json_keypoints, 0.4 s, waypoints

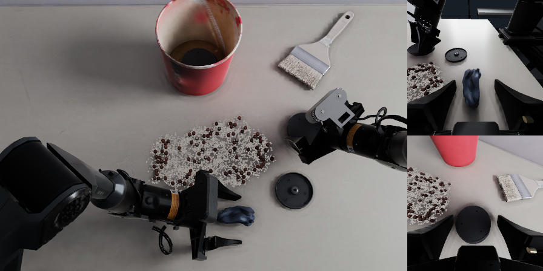R 378 -216 22, 51 47 -72, 68 -73 0, 94. L 184 -59 19, -4 -87 -49, -100 3 2, 79. Camera -2 -8 850, 40 1 -92, 0 -100 -1
{"right": {"points": [316.1, -272.6, 107.9, 338.9, -174.5, 21.4, 416.2, -258.0, 21.9]}, "left": {"points": [189.2, 45.2, 78.4, 134.9, -57.6, 20.5, 233.9, -60.8, 18.2]}}

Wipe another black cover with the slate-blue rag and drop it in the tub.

{"right": {"points": [314.6, -269.3, 105.6, 337.8, -170.8, 20.8, 413.7, -250.7, 20.3]}, "left": {"points": [193.3, 42.7, 80.7, 143.0, -60.8, 22.4, 237.5, -63.5, 22.4]}}
